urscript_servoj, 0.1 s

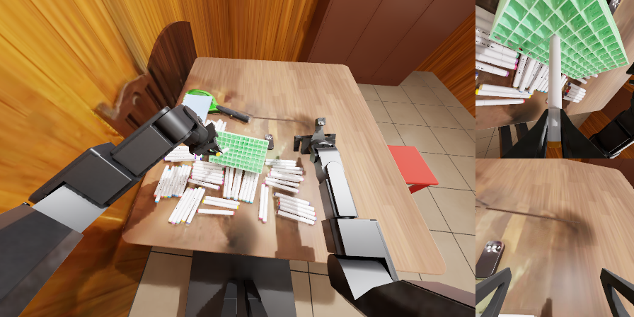R joints -6 8 -1 -86 1 0 34, 612 -277 144, 85 -11 -51, -4 -99 15, 99. L joints 35 -27 -48 104 87 72 -67, 499 89 205, -3 -51 -86, 36 -81 46, 13. Torso joints 20. Base. Camera 220 23 646, 50 0 -87, 0 -100 0
servoj([-0.1066, 0.1377, -0.0196, -1.5095, 0.0150, -0.0028, 0.5900]) # right
rq_move(2) # right
servoj([0.6187, -0.4772, -0.8364, 1.8088, 1.5232, 1.2561, -1.1673]) # left
rq_move(223) # left
set_torso([0.020])
set_base([0.000, 0.000, 0.0000])

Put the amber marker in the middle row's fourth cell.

servoj([0.6175, -0.4622, -0.8364, 1.7533, 1.5210, 1.2074, -1.1580]) # left
rq_move(255) # left
set_base([0.000, 0.000, 0.0002])
